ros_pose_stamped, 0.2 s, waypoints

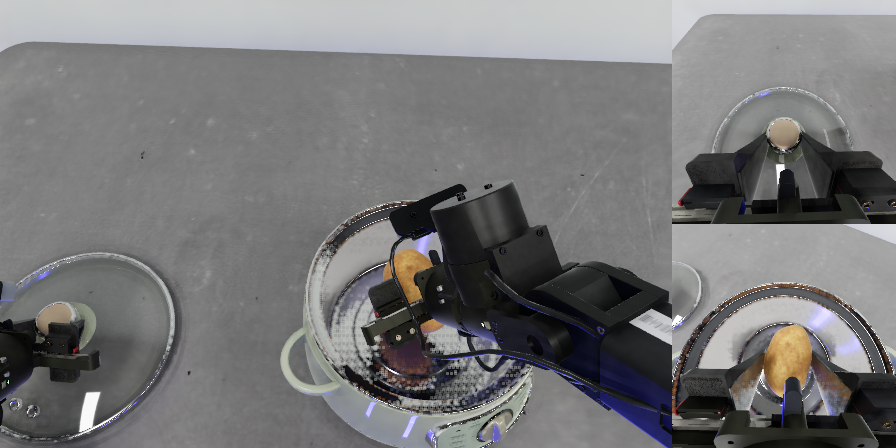R 347 -103 120, 52 29 -80, 49 -87 1, 59. L 310 292 57, 73 -2 -68, -3 -100 0, 44. Camera 75 -35 606, 58 3 -81, 5 -100 0
right_pose: {position: {x: 0.3475, y: -0.1025, z: 0.1196}, orientation: {x: -0.918, y: -0.242, z: -0.306, w: 0.076}}
right_gripper: {position: 0.0591}
left_pose: {position: {x: 0.3098, y: 0.2925, z: 0.0566}, orientation: {x: 0.917, y: -0.015, z: 0.398, w: 0.006}}
left_gripper: {position: 0.0439}

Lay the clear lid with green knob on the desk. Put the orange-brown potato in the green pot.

right_pose: {position: {x: 0.3592, y: -0.0959, z: 0.0898}, orientation: {x: -0.915, y: -0.246, z: -0.309, w: 0.081}}
right_gripper: {position: 0.0364}
left_pose: {position: {x: 0.3082, y: 0.2925, z: 0.0509}, orientation: {x: 0.918, y: -0.015, z: 0.397, w: 0.005}}
left_gripper: {position: 0.0263}
